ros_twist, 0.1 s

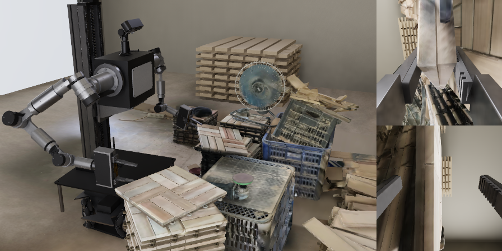R 272 -462 213, 100 1 -3, 3 -3 100, 70. L 198 600 41, 94 -22 -27, -26 8 -96, 23. Camera 943 -1676 918, -32 88 -34, 94 34 0

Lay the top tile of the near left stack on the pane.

right_twist: {linear: {x: 0.000, y: 0.000, z: 0.000}, angular: {x: 0.00, y: 0.00, z: 0.00}}
right_gripper: {position: 0.070}
left_twist: {linear: {x: 0.000, y: 0.000, z: 0.000}, angular: {x: 0.00, y: 0.00, z: 0.00}}
left_gripper: {position: 0.000}
